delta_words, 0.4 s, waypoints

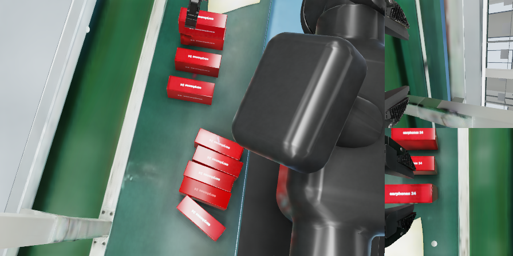R 2 844 536, -10 99 2, 20 0 98, 49. L -218 715 -125, -87 27 42, 43 -2 90, 82. Camera 994, 0 96 27, 100 0 0

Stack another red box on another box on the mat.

R left 1 down 6 near 126 cw 5 open 1
